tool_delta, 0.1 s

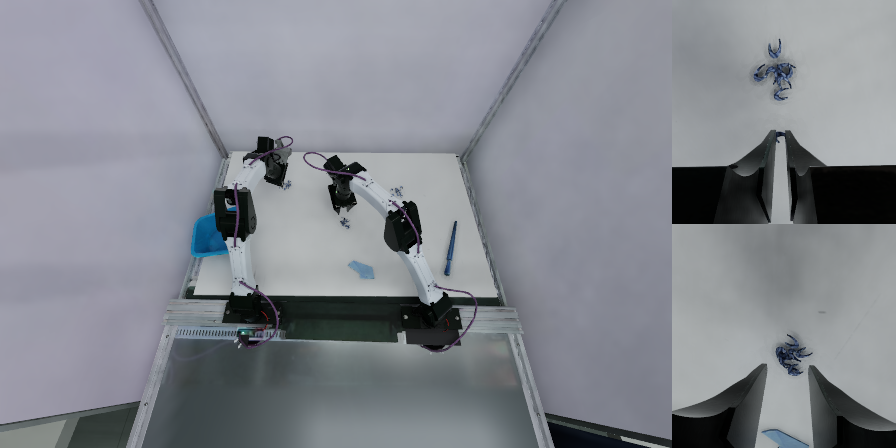R 24 891 565, -10 97 24, 95 3 30, 39. L -240 887 694, 19 86 47, 93 0 -37, 13. Camera 952, 0 87 49, 100 0 0

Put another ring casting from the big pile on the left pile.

R498501503499500500501 L501501502500500500487
